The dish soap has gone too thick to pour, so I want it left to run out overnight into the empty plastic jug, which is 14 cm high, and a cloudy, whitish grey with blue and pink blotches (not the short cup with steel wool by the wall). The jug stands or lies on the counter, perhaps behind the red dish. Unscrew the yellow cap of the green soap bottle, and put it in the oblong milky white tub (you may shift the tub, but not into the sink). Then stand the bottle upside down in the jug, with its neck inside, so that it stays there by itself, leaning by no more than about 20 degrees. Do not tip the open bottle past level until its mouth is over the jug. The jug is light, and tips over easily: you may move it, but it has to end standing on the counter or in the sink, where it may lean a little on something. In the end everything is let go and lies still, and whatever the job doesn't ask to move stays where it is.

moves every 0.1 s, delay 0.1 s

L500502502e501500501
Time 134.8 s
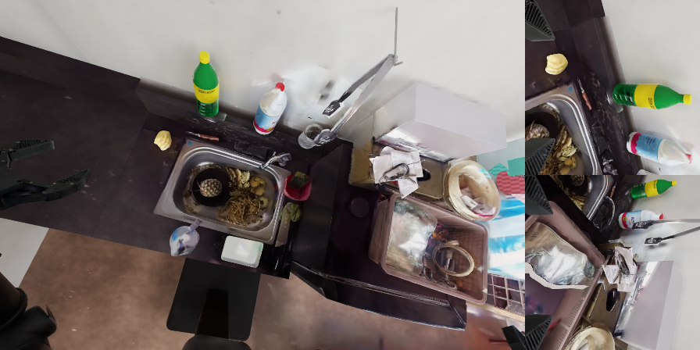C573 R643589210477556580596498529103e605593110 L411628291548560564580500440103e392638194

L501508509500501501500e503502503
L504516518500503501500e505504505
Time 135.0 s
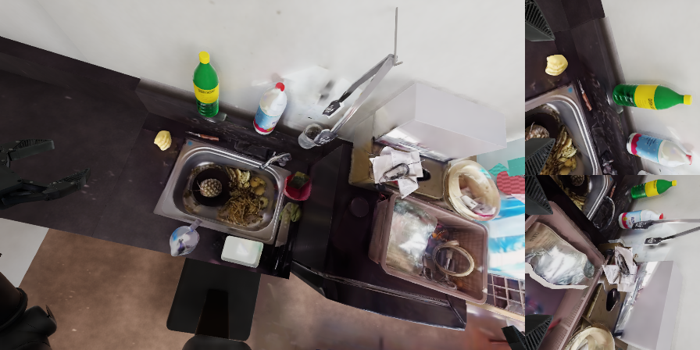C573 R643589210477556580596498529103e605593110 L411629293547561564580501440103e393638195

L509522526501504501500e508505508
L513527534502504502500e511507510
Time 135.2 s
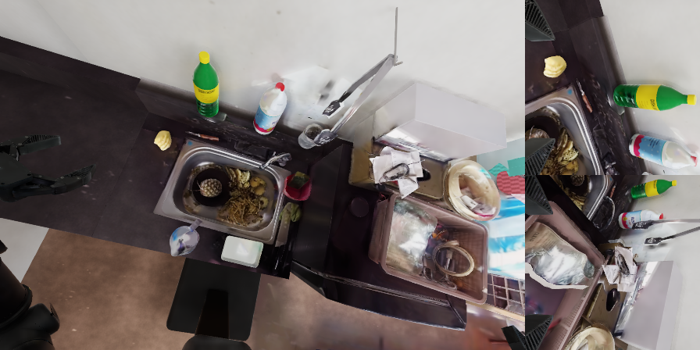C573 R643589210477556580596498529103e605593110 L412634298548561564579503438103e394639196

L520532540503505501500e514508513
L529533546505506500500e516509514
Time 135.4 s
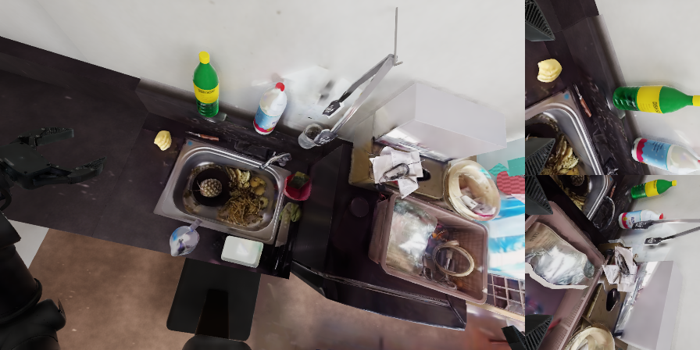C573 R643589210477556580596498529103e605593110 L416640307549560564576506436103e397641199

L538533550507506498500e517509516
L546530552509505496500e519508517
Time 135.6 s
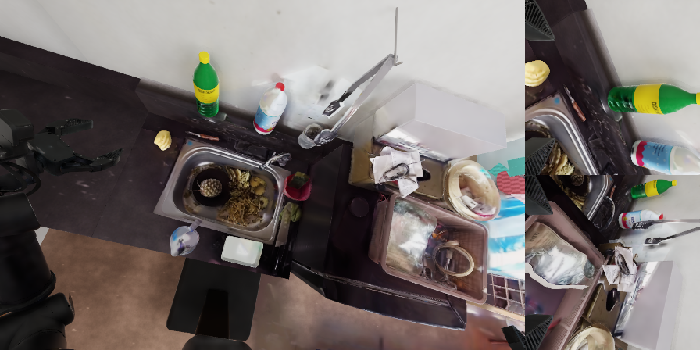C573 R643589210477556580596498529103e605593110 L423646318552556565574510433103e400643202

L552526552511504494500e520508518
L558521550511502492500e521507519
